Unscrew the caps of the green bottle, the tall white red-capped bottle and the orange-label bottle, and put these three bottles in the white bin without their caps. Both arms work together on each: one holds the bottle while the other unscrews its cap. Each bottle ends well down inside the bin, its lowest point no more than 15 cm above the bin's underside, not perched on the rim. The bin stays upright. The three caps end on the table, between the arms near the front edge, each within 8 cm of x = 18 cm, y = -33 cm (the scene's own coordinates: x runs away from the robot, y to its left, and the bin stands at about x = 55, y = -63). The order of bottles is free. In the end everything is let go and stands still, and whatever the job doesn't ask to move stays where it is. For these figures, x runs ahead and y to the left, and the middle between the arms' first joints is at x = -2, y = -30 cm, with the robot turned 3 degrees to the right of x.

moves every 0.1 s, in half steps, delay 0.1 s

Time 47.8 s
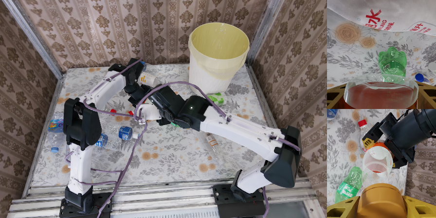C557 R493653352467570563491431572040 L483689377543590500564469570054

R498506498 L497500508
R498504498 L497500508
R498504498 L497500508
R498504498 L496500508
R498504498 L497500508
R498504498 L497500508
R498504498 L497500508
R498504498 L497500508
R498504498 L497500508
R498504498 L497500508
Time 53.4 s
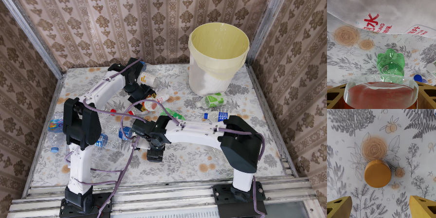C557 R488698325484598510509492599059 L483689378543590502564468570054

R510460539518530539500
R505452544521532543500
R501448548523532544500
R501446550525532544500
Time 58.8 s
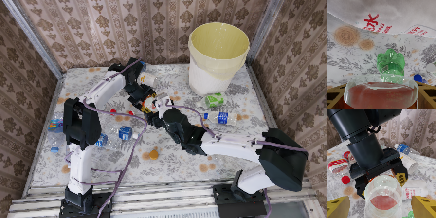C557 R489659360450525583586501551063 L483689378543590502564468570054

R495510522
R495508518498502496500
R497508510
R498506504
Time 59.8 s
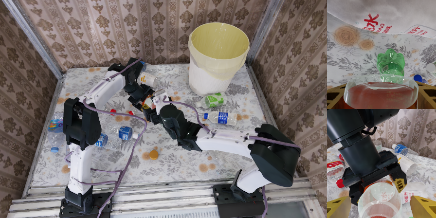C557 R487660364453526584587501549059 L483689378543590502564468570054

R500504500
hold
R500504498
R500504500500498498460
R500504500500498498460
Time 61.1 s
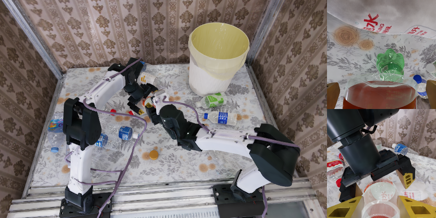C557 R487660364453526584587500549034 L483689378543590502564468570091

hold
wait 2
L488478497
L478458497
R510498497498500496490 L458438493498500500500
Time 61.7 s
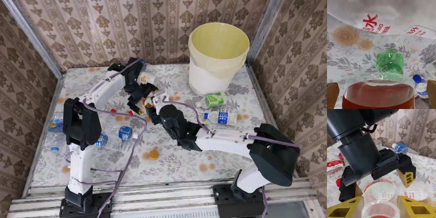C557 R487660364453526584587500549034 L483688379544590503563467570092

R518496493496502496490 L443430480494498502500
R525494490494502494490 L438432470492498501500
R553484483491508491490 L450450461490500501500
R578470477487512489490 L466458460494502500500
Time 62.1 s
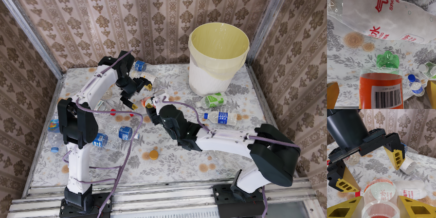C557 R488661363453528584587499549034 L475681381542590503561469573092

R580468477487512491490 L480458463
R579466487486514493490 L486458463502510498500
R576470497486516493490 L484462463504514498500
R572468503488516495490 L482470461502516500500
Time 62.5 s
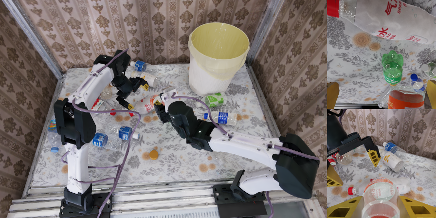C557 R498653362459531586590497544034 L472679380542591502562470573092

R565450512494516502490 L488476463506522500500
R561438520500516506490 L498476468508528501500
R556430528503516510490 L504476468512534501500
R541450517501510508490 L504474472510526501500
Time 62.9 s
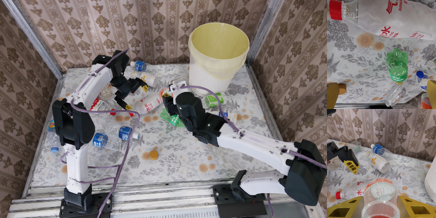C557 R506647365465532588593497537034 L471679378541591501567469567092

R537446516501508508490 L508474472512528501500
R539440518503508508490 L512476475514530501500
R545424525505510510490 L514476475516536503500
R531440514505506510490 L513476477512530503500
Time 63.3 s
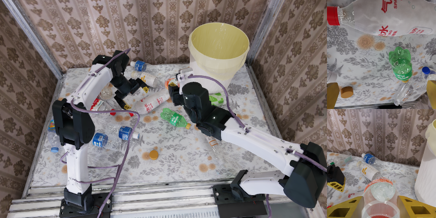C557 R513638372473526592596500528034 L471679378541591501575465557092

R529444514503504508490 L515478477514532503500
R531446516503504508490 L517478479516534503500
R538430526505506510490 L517480481518536503500
R525446518503502508490 L515480481514530503500
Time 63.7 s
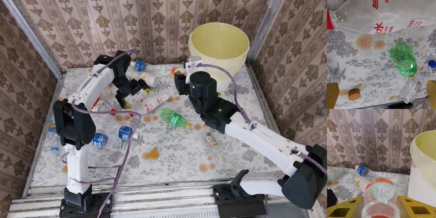C557 R519628377478520595597504522034 L472679377541591501582463544092

R521452517504502506490 L517480483516530503500
R521460523500502506490 L517480485516532503500
R530452532502506506490 L521482487518536503500
R521464521 L519482489516530503500
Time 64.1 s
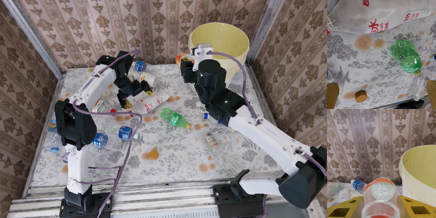C557 R525617382483514598598508516034 L474679377540592501587462531092

R521464521500502506490 L517486487516532503500
R522464527500502506490 L517490487516534503500
R532454538500506506490 L519492489518538503500
R541462545496508506490 L523492489520542503500
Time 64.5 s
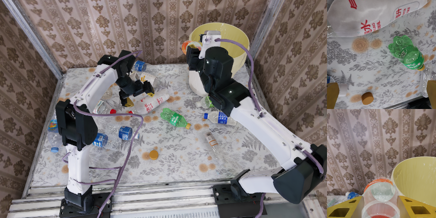C557 R531608388489509599599510510034 L476678377540592501590461517092

R543476549492506503490 L527494490520544505500
R541494547488504503490 L525494492520540505500
R539518549482504501490 L524496494518540505500
R539534551476502498490 L521502491516540505500
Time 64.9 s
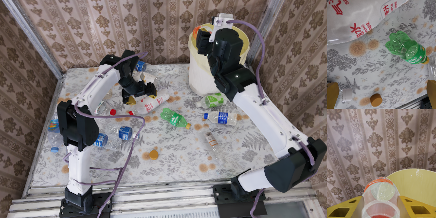C557 R540601397498507600599512502034 L479677376539592502592461498092

R542540557474502498490 L520504493516540505500
R526536536478500501490 L517506491512530505500
R522544533476498500490 L519508491512532505500
R524552536472498502490 L521508491514534505500
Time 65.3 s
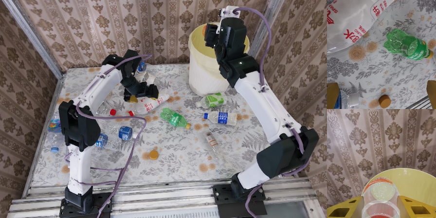C557 R549604406504515599599509495034 L481677376538592503591463481092

R531554546470500502490 L524508494516538505500
R539570551466502504490 L526508496516540505496
R531584546462500504490 L526508498518540503500
R525590542462498506490 L526506498518540503500
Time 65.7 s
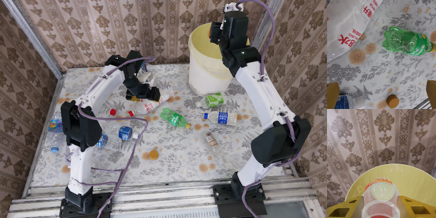C557 R556609415508525597599507490034 L483677376537593503588466466090

R513572523470496506490 L520504497514530503500
R515572521469498508490 L522506497516532503500
R516570525467498508490 L524506500516534503500
R524574538465500510490 L526506500518538503500
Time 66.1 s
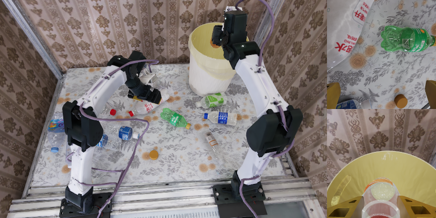C557 R560619421510537592599505487034 L484678375537593503582469452089

R516568525469500508490 L524506500514530503500
R517582519465500508490 L524504500516530501500
R517584519463500510490 L524504500518532501500
R524584532463502510490 L528504500518536501500
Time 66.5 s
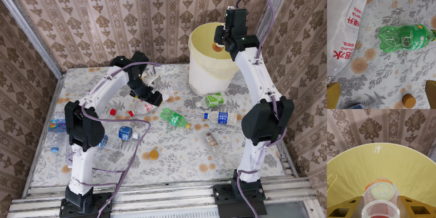C557 R565627428511547587599504485034 L486678375536593504575473440089

R519574519469502508490 L524504498514530503500
R515588511465502508490 L524506496514532503500
R509594509463502508490 L526506498518536503500
R509588517465502510490 L526506500518538503500
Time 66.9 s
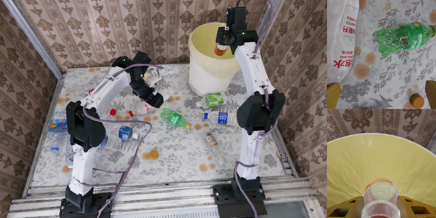C557 R569636435513556582598503482034 L488678375536593505567478429089

R509606515465502508490 L530506500520542503500
R506622504461500508490 L532506500520544503500
R498616494463500508490 L528506500520540501500
R494608496467500508490 L530504500522542501500
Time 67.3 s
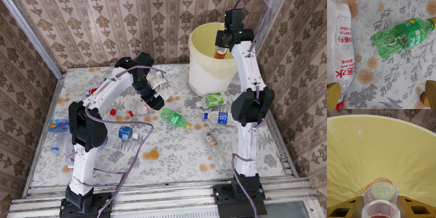C557 R572647440514565575598501480034 L491679375536593505554484417089

R492606496469500508490 L530504500522544501500
R492592494474500506490 L528506498520540503500
R493590492476500506490 L528508496520542503500
R493586490476500506490 L530508498520542503500
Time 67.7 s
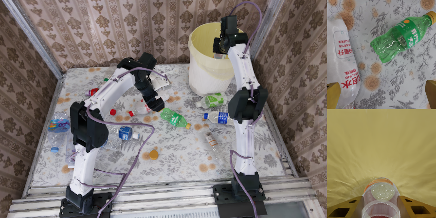C557 R572660442514571569598499480034 L493679375536593507539492408089

R493580490478500507490 L528510498518540503500
R493584490478500507490 L530510498518542503500
R493578488478502507490 L530508498520542503500
R493564486480502507490 L530504500520540501500
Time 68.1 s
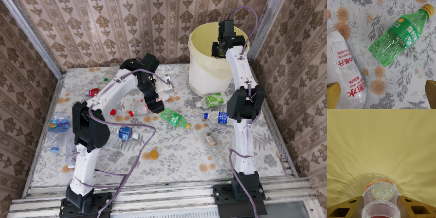C557 R572667443514575565598498481034 L496680375536593507522499403089

R495560486482502507490 L532502500520540501500
R495552484482502507490 L532504500522542501500
R493542482484502507490 L532504500520540501500
R493540482484502507526 L532504498520542501495
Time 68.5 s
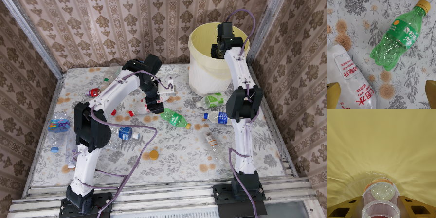C557 R572671443514576563598498481034 L498680375536593508507506400089

R493538480484502507526 L532506498520544503495
R493534480486502507523 L530506498520540503500
R493534478486502507500 L526504498514528501500
R495534478486502507500 L520502497510518501500
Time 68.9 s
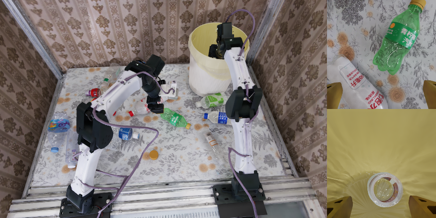C557 R572671444514576563598498481058 L500681375537593509490514401084

R493528480488502507500 L516502497506512500500
R493512484492502507500 L516504497504508500500
R495510484492502507500 L516502497504508498500
R493510484492502507500 L516504497502506498500
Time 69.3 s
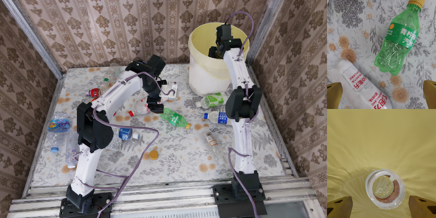C557 R572675443515578560598497481058 L501680375537592510484516403084

R493508484494502508500 L514504497502506498500
R493510484492502507500 L514502495502506498500
R493512484492502507500 L514504495502506498500
R493508484494502508500 L514504495502506498500
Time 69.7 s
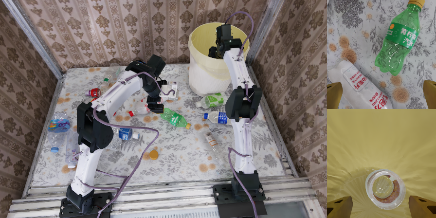C557 R572675443515578560598497481058 L501680375537592510484517403084

R493510484492502507500 L514504495
R495512484492502507500 L514504495
R493506484494502508500 L514504495
R493510484492502507500 L514504493
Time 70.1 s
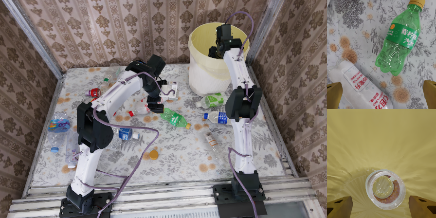C557 R572675443515578561598497481058 L501680376537592510484517403084

R493510484492502507500 L514504493
R495510484492502507500 L514504495
R493512484492502507500 L514504495
R493514482490502507500 L514504495
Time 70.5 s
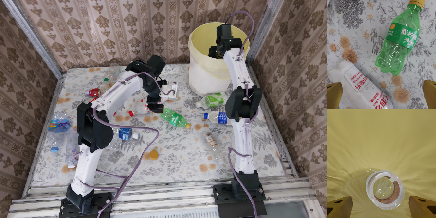C557 R572674443515578561598497481058 L501680376537592510484517403084

R493514482492502507500 L514504495
R493516482490502507500 L514504495
R493520482490502507500 L514504493
R493512482492502507500 L514504495
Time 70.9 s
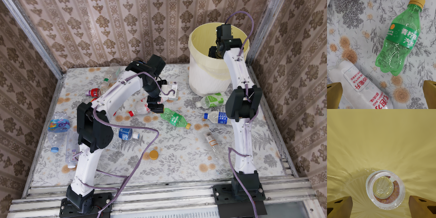C557 R572674443515578561598497481058 L501680376537592510484517403084

R493512482492502507500 L512504495
R493514482492502507500 L512504495
R493510484492502507500 L512504495
R493506484494502508500 L512504495
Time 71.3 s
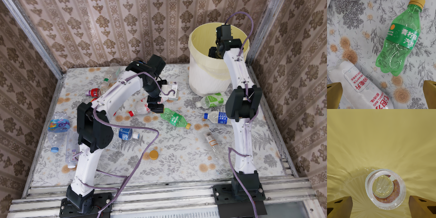C557 R572675443515579560598497481058 L501680376537592510483518403084

R493502486494502508500 L512504495
R493504486494502508500 L512504495
R493504486494502508500 L518506495508518501500
R493516482490502507500 L522506495514532503500
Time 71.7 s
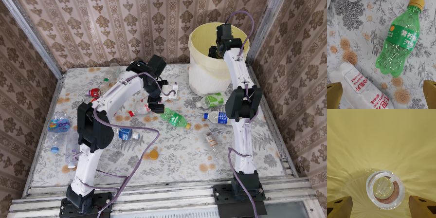C557 R572674443515578561598497481058 L502681375538592510482518403084

R493518482490502507500 L524506498520542503500
R493518482490502507500 L524506500522548505500
R493518482490502507500 L522510503522546505500
R493518482490502507500 L520514505520544505500
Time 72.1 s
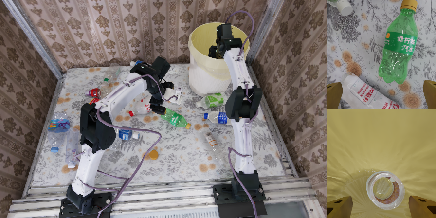C557 R572673443515577562598497481058 L506682374538592510463525410084

R493518482490502507500 L512522505512534505500
R495518482490500507500 L506524504508524504500
R497516484490500505500 L504522504504514504500
R499514486492500503500 L502518502502510504500
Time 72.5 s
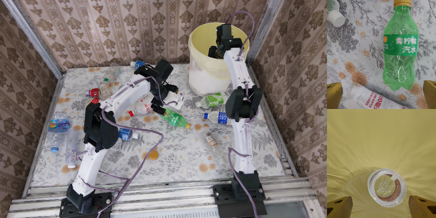C557 R571674442513579560598499480058 L508686374538592508448528419084

R501508490 L502516502500506502500
R500506494 L500514500
R500506494 L500514500498502502500
R500504496 L500516498
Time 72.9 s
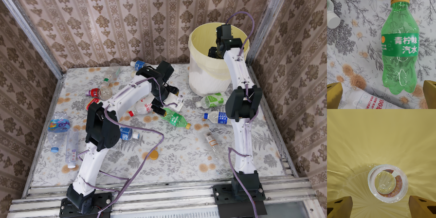C557 R571675441512580559598499480058 L509689375537593507445528421084

R500504496 L498516496
R500504496 L498512496
R500504496 L498508496
R500504496 L496508496
